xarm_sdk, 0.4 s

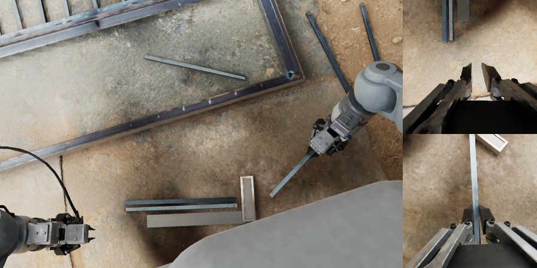R 224 -291 67, -20 35 -91, 88 47 -1, 11. L 198 296 79, -11 -41 -91, -96 27 0, 18. Camera 109 41 1181, 22 -7 -97, -30 -95 0
right.set_servo_cartesian([224.0, -291.4, 67.1, -179.1, -24.1, 117.8])
right.set_gripper_position(92)
left.set_servo_cartesian([198.0, 295.6, 79.2, -180.0, -25.0, -105.6])
left.set_gripper_position(149)

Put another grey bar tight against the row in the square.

right.set_servo_cartesian([227.8, -171.8, 75.3, -179.7, -24.9, 104.3])
right.set_gripper_position(0)
left.set_servo_cartesian([198.1, 295.4, 79.3, -180.0, -24.9, -105.5])
left.set_gripper_position(144)
